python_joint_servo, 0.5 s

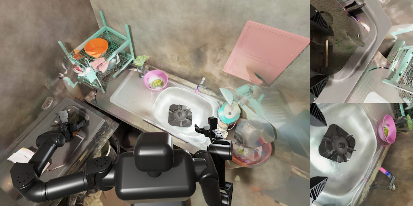R joints 26 -14 -29 -153 -6 71 40, 359 -332 271, 76 22 -61, 26 -97 -2, 94. L joints -60 107 -79 -114 101 27 14, 401 541 271, 62 7 -78, 11 -99 0, 84. Camera -116 -14 1444, 48 0 -88, -4 -100 -2
right.servo_j([0.449, -0.247, -0.512, -2.672, -0.104, 1.247, 0.690])
right.gripper.move(0.094)
left.servo_j([-1.055, 1.875, -1.378, -1.982, 1.765, 0.464, 0.244])
left.gripper.move(0.084)

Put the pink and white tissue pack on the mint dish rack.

left.servo_j([-1.118, 2.014, -1.184, -2.066, 1.895, 0.697, 0.247])
left.gripper.move(0.094)
